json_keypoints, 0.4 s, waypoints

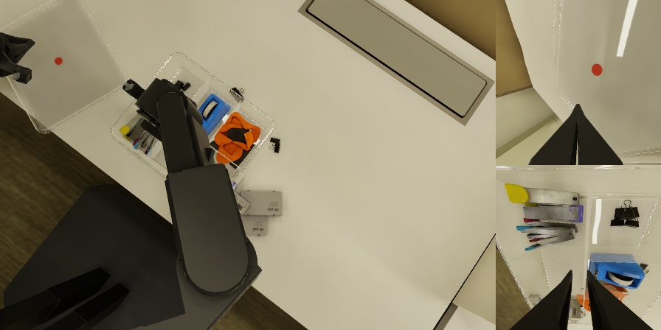R 482 1 75, -2 0 -100, 100 1 -2, 22. L 431 412 53, 70 1 -71, -71 0 -70, 0. Camera 432 -232 832, 10 7 -99, 60 -80 0
{"right": {"points": [484.0, 0.7, 195.3, 461.0, 0.6, 75.7, 502.7, 1.2, 74.9]}, "left": {"points": [346.6, 410.9, 138.1, 423.8, 411.6, 45.8, 438.1, 411.5, 59.8]}}

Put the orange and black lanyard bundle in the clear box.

{"right": {"points": [490.6, -0.9, 179.3, 471.5, -1.0, 59.0, 513.2, -0.1, 59.6]}, "left": {"points": [346.5, 410.9, 138.1, 423.7, 411.5, 45.6, 438.0, 411.4, 59.7]}}
